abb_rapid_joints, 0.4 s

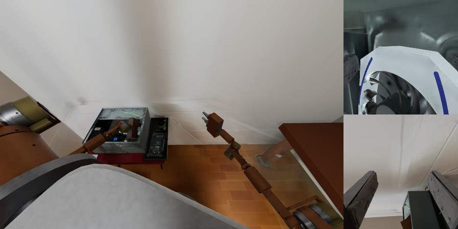R joints 135 -96 -118 -48 137 14 -29, 705 40 277, 64 76 -10, -4 -10 -99, 44. L joints 83 83 -86 -84 -13 58 52, 520 535 68, 41 -5 -91, -86 -36 -37, 78. Base. Head 23 49. Camera 114 22 919, 60 28 -75, 38 -92 -4
T_ROB_R: MoveAbsJ [134.6,-95.5,-118.1,-47.7,137.1,14.3,-28.8], vmax, fine, tool0;
T_ROB_R: g_MoveTo 44.3;
T_ROB_L: MoveAbsJ [82.6,83.2,-86.1,-84.4,-13.2,58.2,52.0], vmax, fine, tool0;
T_ROB_L: g_MoveTo 78.0;
Set_base [0.0,0.0,0.0];
Set_head [22.8,48.8];

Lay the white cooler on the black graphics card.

T_ROB_R: g_MoveTo 44.0;
T_ROB_L: MoveAbsJ [84.2,83.0,-86.6,-89.3,-11.8,61.7,49.8], vmax, fine, tool0;
T_ROB_L: g_MoveTo 36.7;
Set_head [22.8,48.7];
